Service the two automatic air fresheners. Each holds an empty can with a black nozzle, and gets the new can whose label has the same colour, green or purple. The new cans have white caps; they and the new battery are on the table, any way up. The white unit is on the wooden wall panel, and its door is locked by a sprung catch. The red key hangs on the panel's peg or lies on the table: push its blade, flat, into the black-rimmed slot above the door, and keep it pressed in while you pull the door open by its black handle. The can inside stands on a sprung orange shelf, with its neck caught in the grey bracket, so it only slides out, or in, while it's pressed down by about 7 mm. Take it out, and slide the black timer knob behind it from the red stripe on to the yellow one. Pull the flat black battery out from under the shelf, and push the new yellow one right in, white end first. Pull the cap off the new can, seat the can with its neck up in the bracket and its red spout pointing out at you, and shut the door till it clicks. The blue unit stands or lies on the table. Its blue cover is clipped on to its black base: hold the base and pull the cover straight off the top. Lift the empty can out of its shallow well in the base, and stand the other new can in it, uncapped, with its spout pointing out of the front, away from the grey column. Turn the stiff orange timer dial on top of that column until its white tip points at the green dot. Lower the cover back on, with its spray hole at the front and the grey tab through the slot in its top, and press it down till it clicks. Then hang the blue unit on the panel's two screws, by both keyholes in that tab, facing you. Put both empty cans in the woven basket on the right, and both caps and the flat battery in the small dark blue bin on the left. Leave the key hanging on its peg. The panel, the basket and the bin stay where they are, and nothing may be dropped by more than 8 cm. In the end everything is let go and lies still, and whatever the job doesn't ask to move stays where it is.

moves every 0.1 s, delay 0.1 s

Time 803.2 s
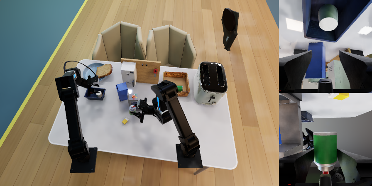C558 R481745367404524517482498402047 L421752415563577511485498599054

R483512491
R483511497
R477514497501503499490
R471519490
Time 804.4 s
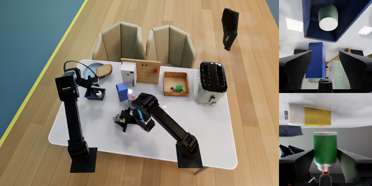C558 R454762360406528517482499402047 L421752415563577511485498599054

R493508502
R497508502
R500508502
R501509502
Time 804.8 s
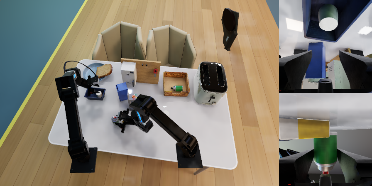C558 R453765360406528517482499402047 L421752415563577511485498599054

R500506503
R500503503
R500502503
R500501502501502500528
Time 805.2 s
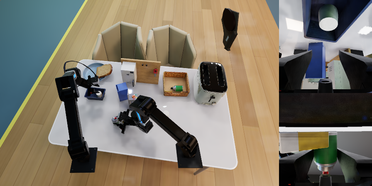C558 R453767360406529517482499402047 L421752415563577511485498599054

R500500502501502500528
R500500502500502500523
R501502502500502499505
R501502502
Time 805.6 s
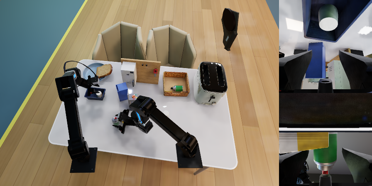C558 R452767360406528518481499402073 L421752415563577511485498599054

R501502501
hold
R501501500499495495500
R500501500499490491500
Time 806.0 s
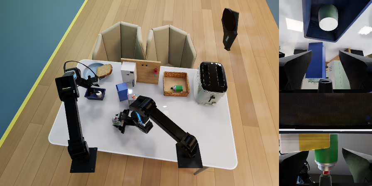C558 R453768360406530518481499402073 L421752415563577511485498599054

R499499499499486490500
R500500498500485489500
R501502496500490493500
R501501496500495497500
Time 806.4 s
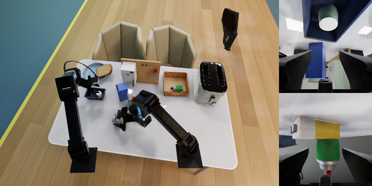C558 R452767361409541504496500400073 L421752415563577511485498599054

R501501497
hold
hold
R499498499
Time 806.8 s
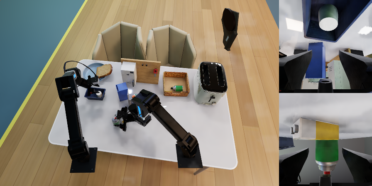C558 R453768360409542503496499400073 L421752415563577511485498599054

hold
hold
hold
hold
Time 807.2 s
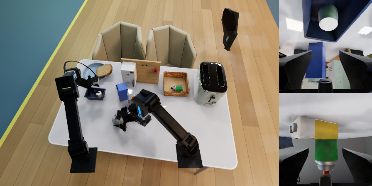C558 R453767360409542502497499400073 L421752415563577511485498599054

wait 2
R501500499
R501500499500500500460
R500500500500500500460
R500499500500500501460
R500499500500500501460
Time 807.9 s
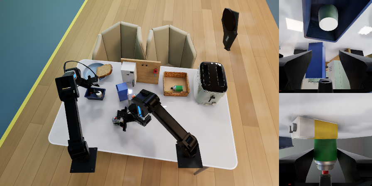C558 R453767360409542502497499400047 L421752415563577511485498599054

R500499500500500501460
R500499500500500501460
R503489499
R505479498
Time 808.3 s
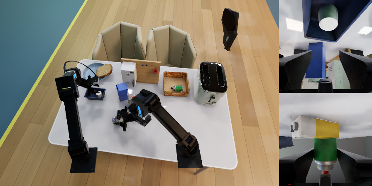C558 R454767359409542502497499400047 L421752415563577511485498599054

R516476497501499500490
R527481495
R535487493501499498490
R521490496
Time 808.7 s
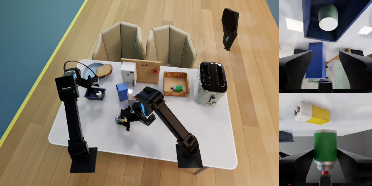C558 R461760357410543502497498400047 L421752415563577511485498599054

R519488496
R526487491501498500490
R527487491
R514489488501498500490
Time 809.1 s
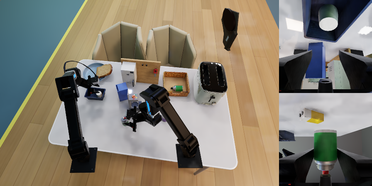C558 R472756355411545502498499400047 L421752415563577511485498599054

R504492482
R500494485501498500490
R500496494
R513495508
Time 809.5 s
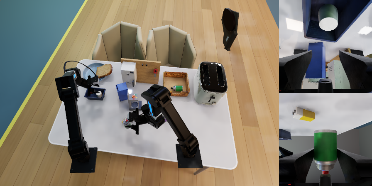C558 R474754349411545500500499400047 L421752415563577511485498599054

R526494515
R524495513
R523496509499498499490
R527494509499496500490
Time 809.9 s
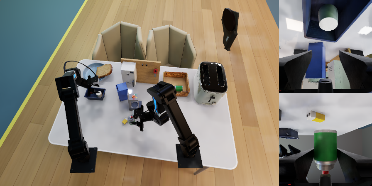C558 R483752355411546502498500400047 L421752415563577511485498599054

R533494514
R532495516
R529495516499497500490
R526495514498497500490
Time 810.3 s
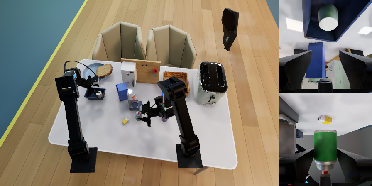C558 R496750363411546502498501400047 L421752415563577511485498599054

R523497517498497501490
R521498521498497502490
R516499517498498502490
R507503518497498502490
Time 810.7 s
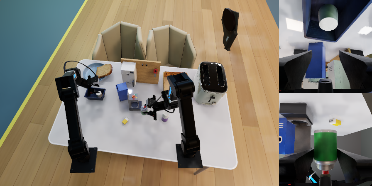C558 R505749373411546502499503400047 L421752415563577511485498599054

R499506523496498503490
R496505525497499503490
R495506522497499503490
R492506519497499503490
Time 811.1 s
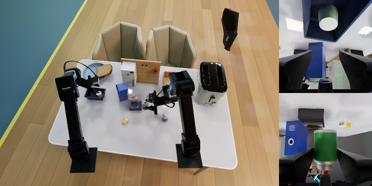C558 R504752383411545501500502400047 L421752415563577511485498599054

R492505515496499503490
R493503511496500503490
R494502508496500503490
R495500503496499503490
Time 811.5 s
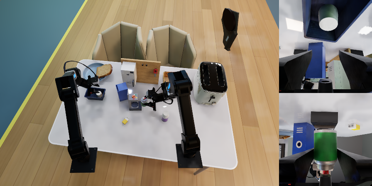C558 R503755391410544502499502400047 L421752415563577511485498599054

R493500499497499503490
R491501496497499502490
R490501496497499502490
R491501497497499501490
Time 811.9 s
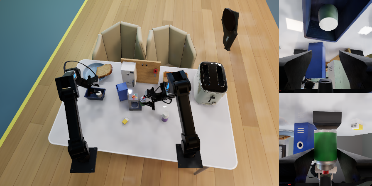C558 R500755392409542502499502400047 L421752415563577511485498599054

R491502498497500501490
R492503499
R495502499
R498502499
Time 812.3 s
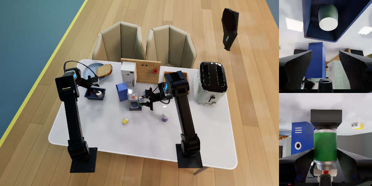C558 R497756391409542501499501400047 L421752415563577511485498599054

R499501499
R499501498
R499501498
R499501498
hold
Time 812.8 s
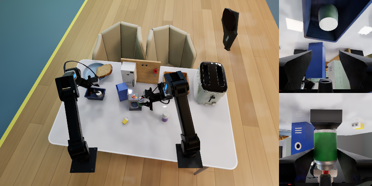C558 R497756392409542501499501400047 L421752415563577511485498599054

hold
hold
hold
hold
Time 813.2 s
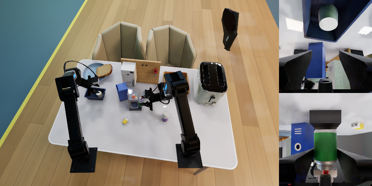C558 R497756391409542501499499400047 L421752415563577511485498599054

R499503501
R499506501
R498504500
R496501500
R491499501
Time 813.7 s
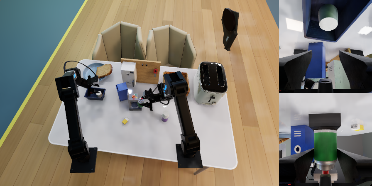C558 R497758391409542500499498400047 L421752415563577511485498599054

R489500501
R491500502
R493500502
R493500502
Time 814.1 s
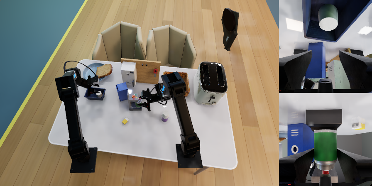C558 R492758391409541499500499400047 L421752415563577511485498599054

R493500502
R494500502
R493499501
R496499502
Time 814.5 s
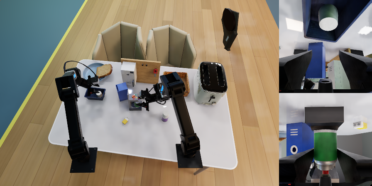C558 R490758391409541500500498400047 L421752415563577511485498599054

R498500502
R500500502
R500500502
R500500502
R500500502
